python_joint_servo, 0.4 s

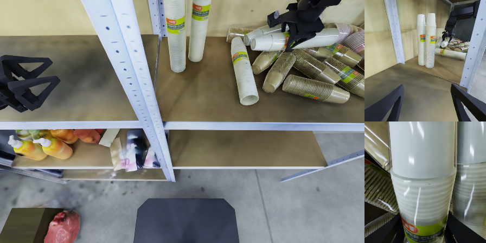R joints -89 33 98 -48 -26 71 24, 706 -316 77, 19 -2 -98, 97 13 19, 46. L joints -2 -61 0 91 58 -54 4, 497 326 144, 57 -82 1, -82 -57 0, 67. Torso joints 12. Base. Camera 217 23 406, 49 0 -87, 0 -100 0
right.servo_j([-1.555, 0.577, 1.710, -0.835, -0.459, 1.244, 0.424])
right.gripper.move(0.046)
left.servo_j([-0.029, -1.058, -0.006, 1.582, 1.009, -0.948, 0.065])
left.gripper.move(0.067)
torso.move(0.012)
base.move(0.000, 0.000, 0.000)

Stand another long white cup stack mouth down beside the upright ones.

right.servo_j([-1.574, 0.610, 1.684, -0.893, -0.651, 1.222, 0.570])
right.gripper.move(0.039)
left.gripper.move(0.068)
base.move(0.000, 0.000, 0.001)
